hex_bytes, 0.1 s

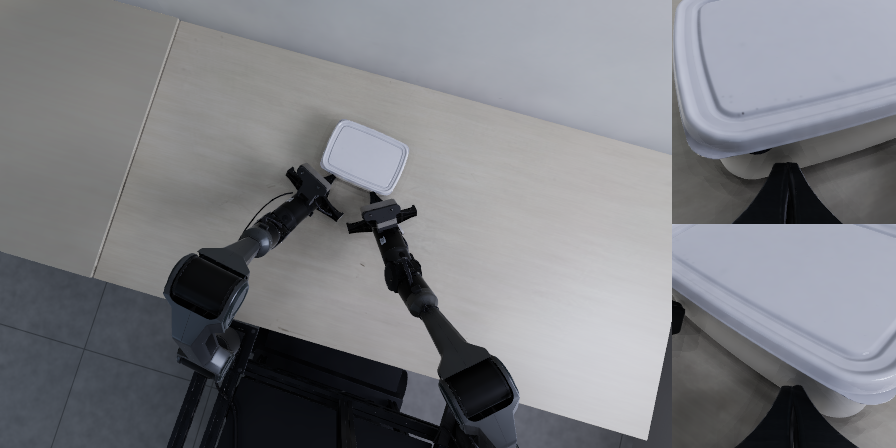R 90 853 133, -21 55 81, 97 0 25, 0. L -13 854 177, 57 56 60, 73 -1 -68, 0. Camera 880, 0 100 8, 100 0 0

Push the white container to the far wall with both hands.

8688988A47FF8197FBFFF8757B78B88118367FCFFF
